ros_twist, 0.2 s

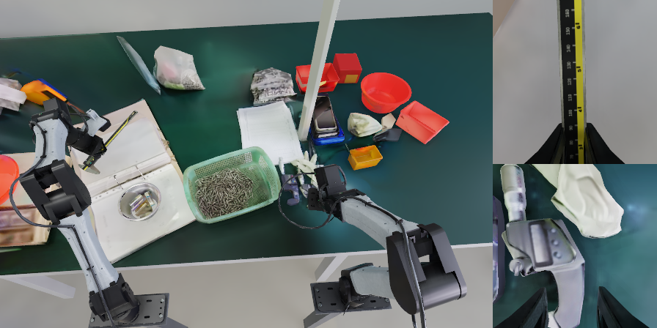R 292 -274 42, 52 -5 -85, -9 -100 0, 37. L 512 463 93, 36 -17 -92, -51 -86 -5, 16. Camera -134 -27 882, 57 -2 -82, -6 -100 -2

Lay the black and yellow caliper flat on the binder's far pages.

right_twist: {linear: {x: 0.004, y: -0.002, z: -0.023}, angular: {x: -0.01, y: 0.02, z: 0.00}}
right_gripper: {position: 0.038}
left_twist: {linear: {x: 0.005, y: 0.007, z: -0.027}, angular: {x: 0.00, y: 0.01, z: 0.04}}
left_gripper: {position: 0.000}
